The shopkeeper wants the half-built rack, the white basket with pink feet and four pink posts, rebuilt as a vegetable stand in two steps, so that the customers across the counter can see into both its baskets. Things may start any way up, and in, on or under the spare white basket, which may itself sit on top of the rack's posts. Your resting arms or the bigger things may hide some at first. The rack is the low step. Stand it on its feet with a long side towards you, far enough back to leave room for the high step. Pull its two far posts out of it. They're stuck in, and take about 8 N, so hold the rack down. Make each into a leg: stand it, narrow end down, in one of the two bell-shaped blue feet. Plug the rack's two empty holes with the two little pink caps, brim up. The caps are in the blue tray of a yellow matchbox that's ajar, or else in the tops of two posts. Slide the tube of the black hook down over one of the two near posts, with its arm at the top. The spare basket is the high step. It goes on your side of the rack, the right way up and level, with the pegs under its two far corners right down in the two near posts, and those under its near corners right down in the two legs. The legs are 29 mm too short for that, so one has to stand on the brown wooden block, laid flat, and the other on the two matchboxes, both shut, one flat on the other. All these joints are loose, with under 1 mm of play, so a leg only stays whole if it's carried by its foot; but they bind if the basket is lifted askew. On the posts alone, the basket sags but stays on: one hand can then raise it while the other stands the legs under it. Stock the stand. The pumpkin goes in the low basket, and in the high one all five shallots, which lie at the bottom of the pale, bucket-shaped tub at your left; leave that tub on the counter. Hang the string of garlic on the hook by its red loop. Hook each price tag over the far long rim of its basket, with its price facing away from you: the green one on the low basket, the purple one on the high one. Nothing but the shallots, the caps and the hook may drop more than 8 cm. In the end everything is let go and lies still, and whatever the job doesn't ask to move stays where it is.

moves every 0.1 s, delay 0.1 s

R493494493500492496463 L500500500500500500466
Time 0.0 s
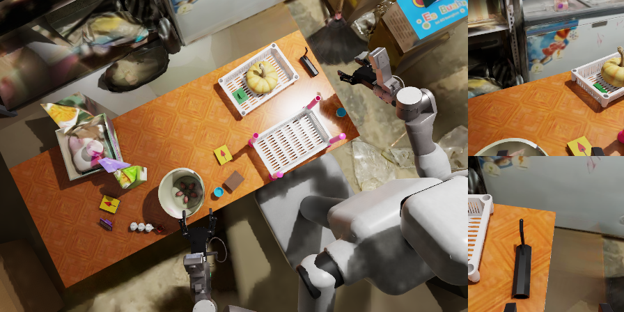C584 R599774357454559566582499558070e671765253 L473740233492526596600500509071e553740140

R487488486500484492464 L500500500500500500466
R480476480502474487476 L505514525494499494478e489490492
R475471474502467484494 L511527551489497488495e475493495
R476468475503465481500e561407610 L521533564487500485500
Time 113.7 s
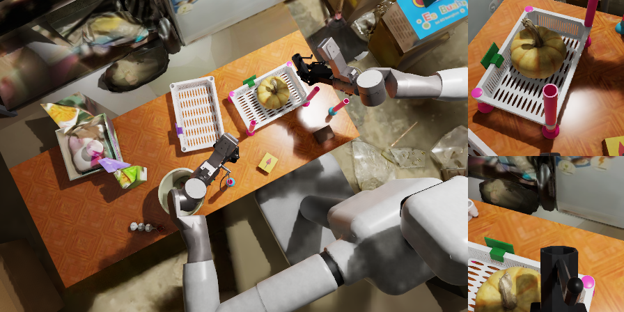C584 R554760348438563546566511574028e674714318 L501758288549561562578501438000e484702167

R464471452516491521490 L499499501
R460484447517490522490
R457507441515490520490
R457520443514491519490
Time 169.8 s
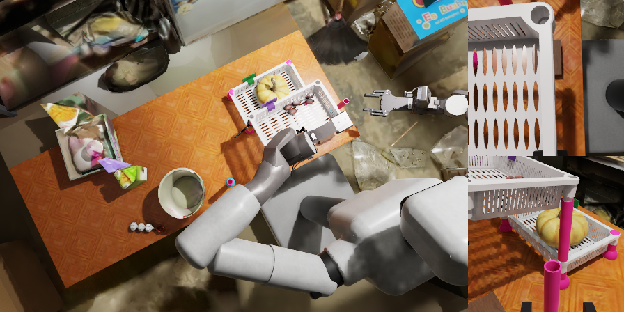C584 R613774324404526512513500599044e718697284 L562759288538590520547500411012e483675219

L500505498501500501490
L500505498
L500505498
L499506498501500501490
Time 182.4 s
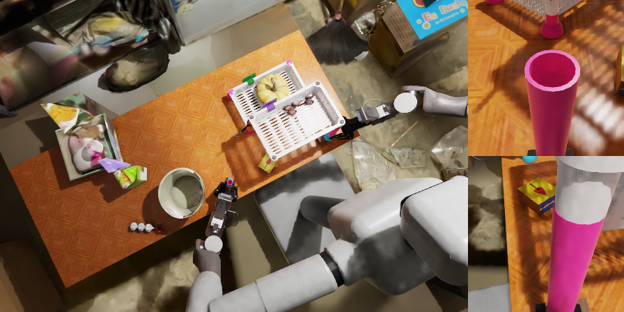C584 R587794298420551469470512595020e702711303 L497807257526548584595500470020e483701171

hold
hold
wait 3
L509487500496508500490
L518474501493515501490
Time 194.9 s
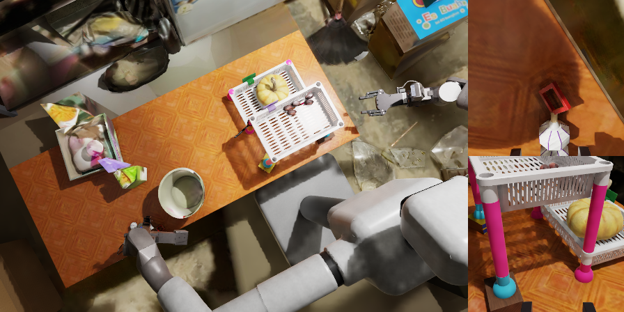C584 R612782323404527491491499600043e712703292 L419807212483598503491502400049e484698167

L497520497
L499514497
L499507497499500500460
L500504497499500500460
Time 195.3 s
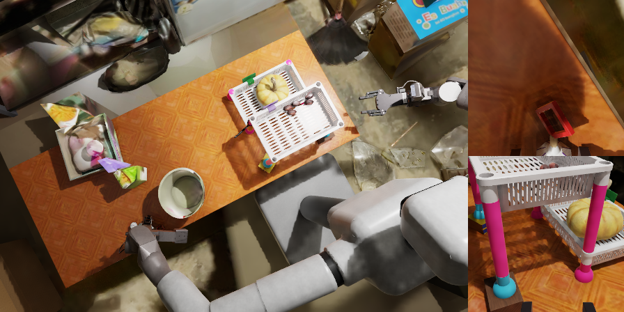C584 R612782323404527491491499600043e712703292 L418813212483598503491501400042e483702171

L500502498499500500465
L500502498499500500472
L500502498500500500472
L500502498500500500472
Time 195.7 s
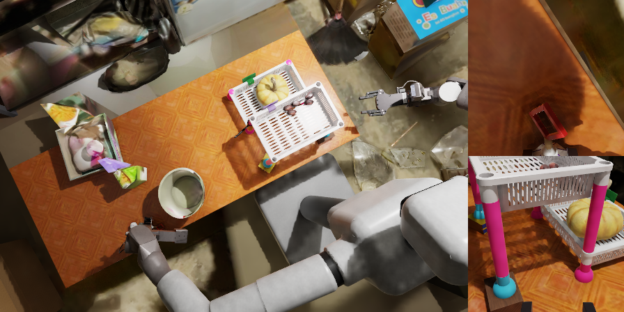C584 R612782323404527491491499600043e712703292 L418814212483598503491501400029e483702171

L501502497
L501502497
L501502497
L501502497
L501502497
L501502497
L501502498
L501502498
L501502497
L501485497500500499490
L501468497500499498490
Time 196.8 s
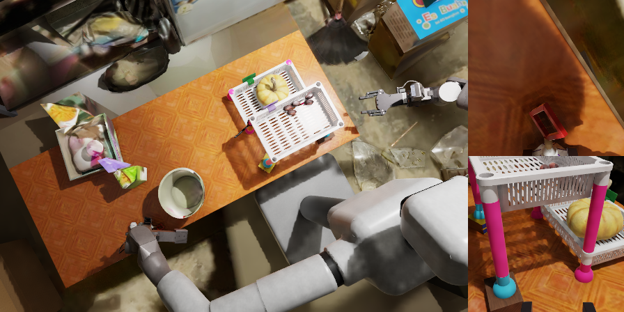C584 R612782323404527491491499600043e712703292 L418813211483599503491501400029e483701170

L497447503506493496490
L497437506511490493490
L495430503513488492490
L494429502513486491490
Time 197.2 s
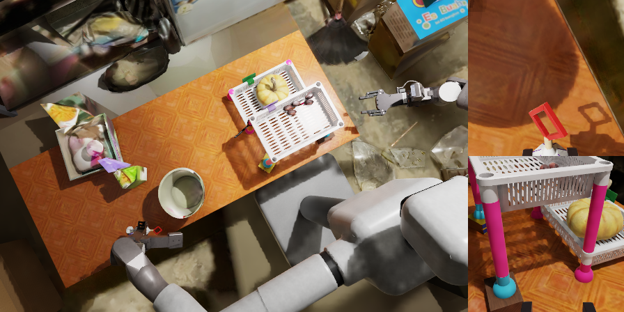C584 R612782323404527491491499600043e712703292 L420793211493599510502510401029e486696164

L497429505514485490490
L500429508515485490490
L512438519516483489490
L523447529517481488490e513476484
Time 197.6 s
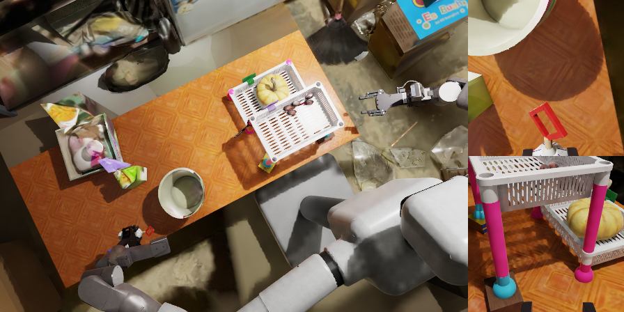C584 R612782323404527491491499600043e712703292 L422766214506595529528527408029e489692159

L538468539515484488490e516469484
L545487539511486488490
L552498544511488488490
L551500544511488489490
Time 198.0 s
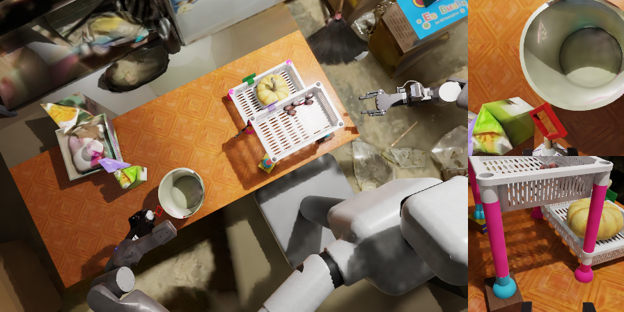C584 R612782323404527491491499600043e712703292 L436753231511584553555539426029e495683152

L552500545512489489490
L552500546512489489490
L552505546512488488490e506491497
L552509547513487488490e502494500
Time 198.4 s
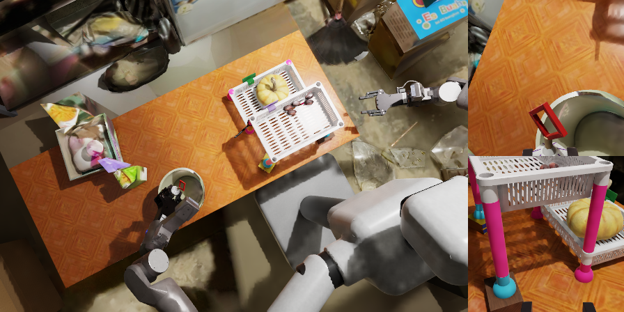C584 R612782323404527491491499600043e712703292 L456753251512571569574540446029e500679148

L551521542512487487490
L550528541512488487490
L547538539512488487490
L546543537512488487490
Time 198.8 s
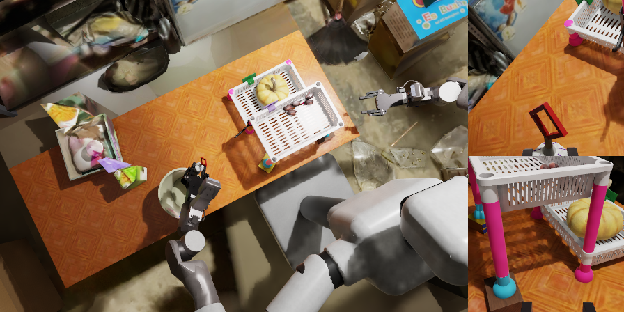C584 R612782323404527491491499600043e712703292 L473761269506554584589535471029e497682151

L544548533511488487490
L542551532511489487490
L534543525509492489490
L525534518506494492490
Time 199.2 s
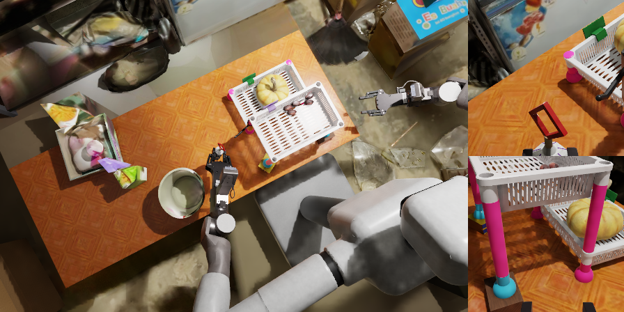C584 R612782323404527491491499600043e712703292 L489778283497538593597523494029e486696164

L512517509503497496490
L506507503
hold
hold
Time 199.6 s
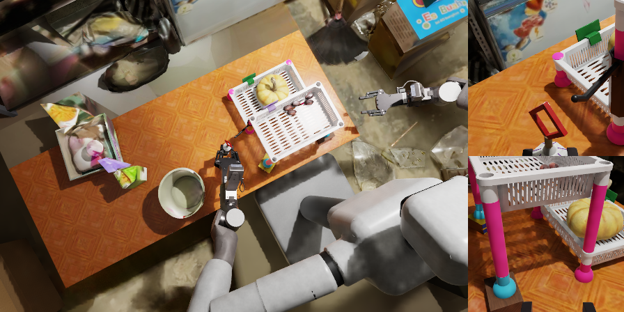C584 R613782323404527491491499600043e712703292 L493784287496535594598518498029e483704171

hold
L508501509498502502490
L517503518496504504490
L517502520499503502490
L512504515
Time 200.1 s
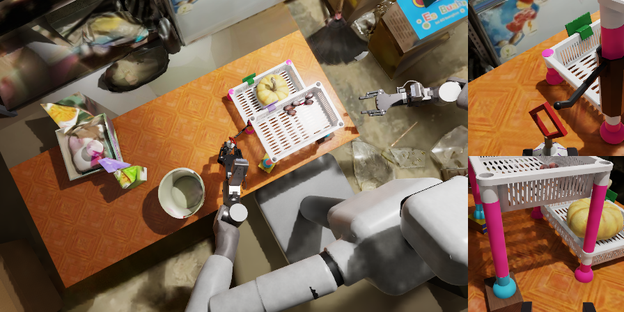C584 R613782323404527491491499600043e712703292 L497786290497538592598521494029e482706173

L508508510
L508509509
L509508509
L509506509
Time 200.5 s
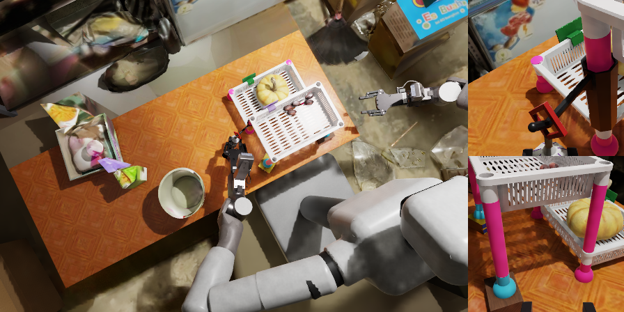C584 R613782323404527491491499600043e712703292 L501789295498537593598521494029e482711177

L506503505
L501500502
L499500500
hold
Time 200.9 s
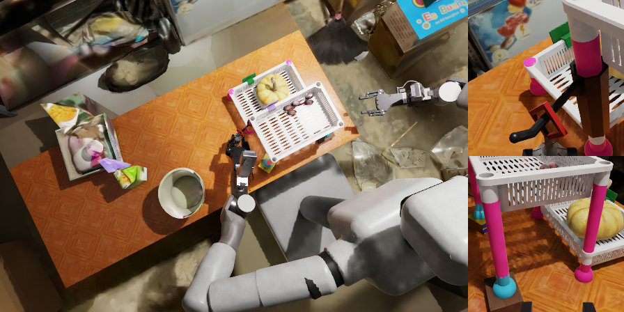C584 R613782323404527491491499600043e712703292 L503790297498538593598520494029e482713179

L499500500500500501520
L499499500500500501520
L499500500500499500517
hold
hold
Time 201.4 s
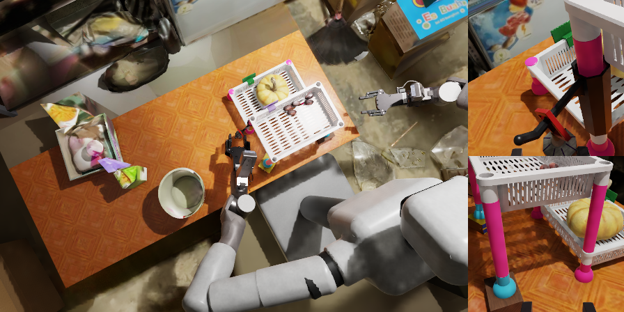C584 R613782323404527491491499600043e712703292 L503790296497538593598521494047e482713179

hold
L501494491
L501488481
L500486475
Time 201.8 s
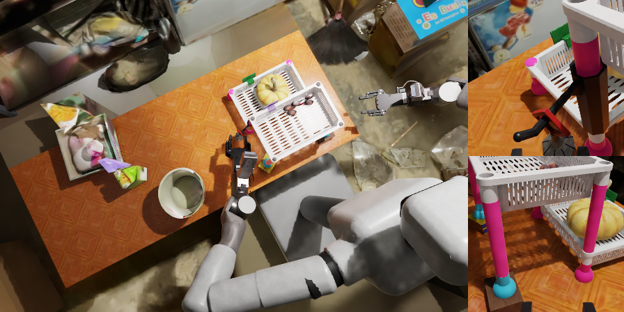C584 R613782323404527491491499600043e712703292 L503789294497537593598521495047e482711177

L499487474500501500500
L495483468503509495500
L491479461505515490500
L479479455505517489500
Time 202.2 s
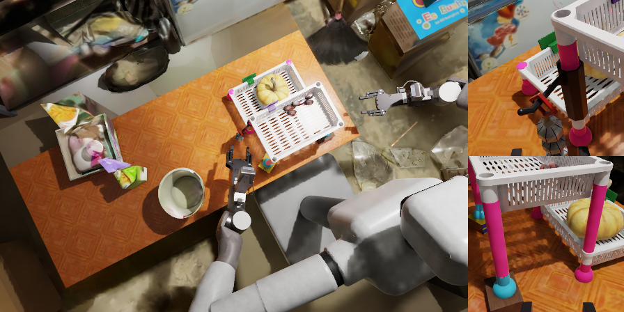C584 R613782323404527491491499600043e712703292 L504781283509533594598514485047e484702168

L478478453506520488500
L478483462505515492500
L481488472504511495500
L490494486502506498500
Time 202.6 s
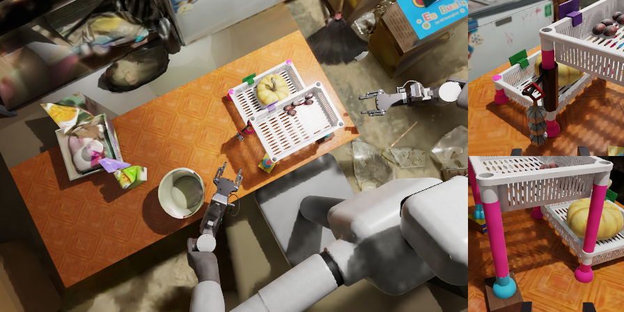C584 R613782323404527491491499600043e712703292 L499773267538522590592500462047e487693162

L494500497
L499499500
hold
hold
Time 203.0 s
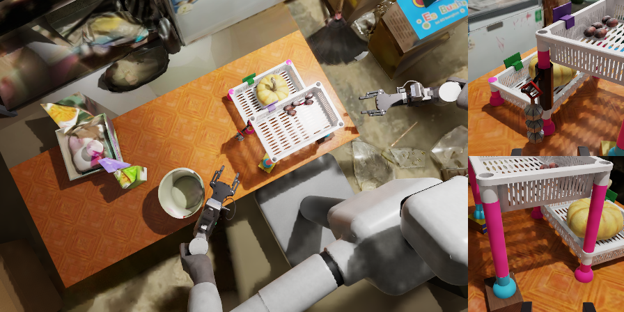C584 R613782323404527491491499600043e712703292 L497772264540520589591500459047e487693162

hold
hold
hold
hold
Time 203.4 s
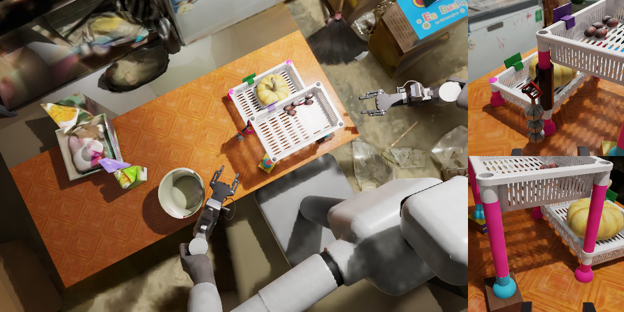C584 R613782323404527491491499600043e712703292 L497772264540520589591500459047e487693161

hold
hold
hold
hold
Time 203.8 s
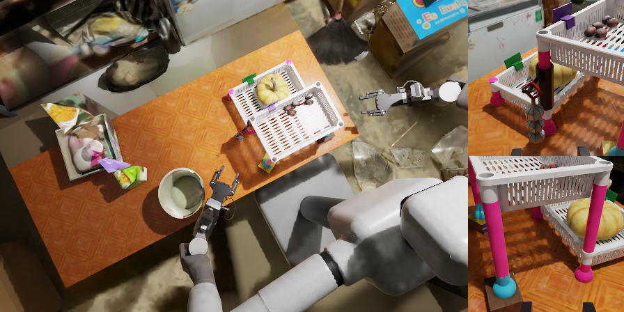C584 R613782323404527491491499600043e712703292 L497772264540521589591500459047e487693161

hold
hold
hold
hold
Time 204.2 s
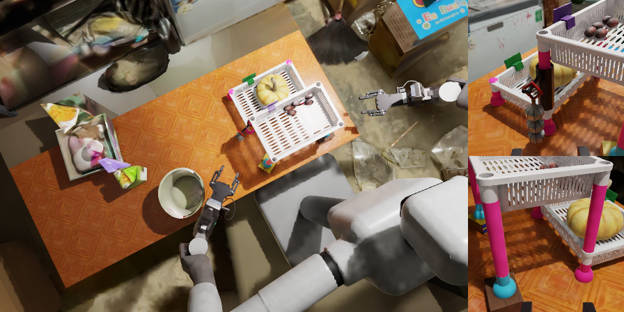C584 R613782323404527491491499600043e712703292 L497772264540521589591500459047e487693161

done
